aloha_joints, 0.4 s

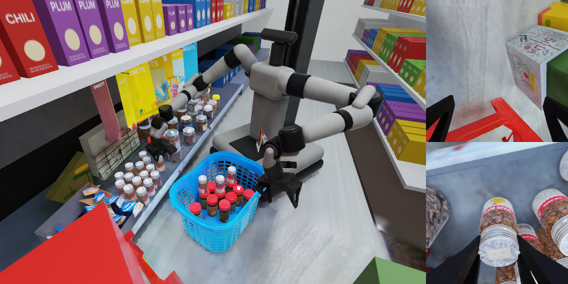R joints -41 32 -43 -81 -40 4 -82, 539 -173 81, 2 -4 -100, 90 43 0, 34. L joints -18 92 -10 -120 -27 -60 -92, 341 422 210, -5 47 -88, -22 86 47, 89. Camera 781 687 761, -45 -69 -56, -84 55 0
[-0.315, 1.611, -0.179, -2.097, -0.469, -1.052, -1.610, 0.99, -0.716, 0.565, -0.747, -1.417, -0.692, 0.067, -1.426, 0.38]

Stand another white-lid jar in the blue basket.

[-0.315, 1.611, -0.179, -2.097, -0.469, -1.052, -1.610, 0.99, -0.793, 0.571, -0.768, -1.467, -0.615, -0.033, -1.473, 0.00]
